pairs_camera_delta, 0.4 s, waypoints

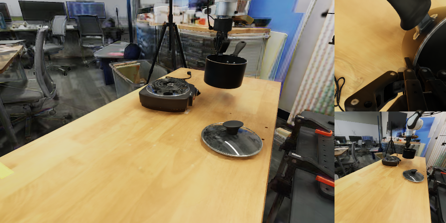R 230 -235 870, 0 90 44, 11 44 -89, 4. Camera 331, 1 -89 -45

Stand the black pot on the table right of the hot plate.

position x=+21 y=+34 z=+20 rotation rx=+0.5 ry=+1.5 rz=+1.2 grip=-4
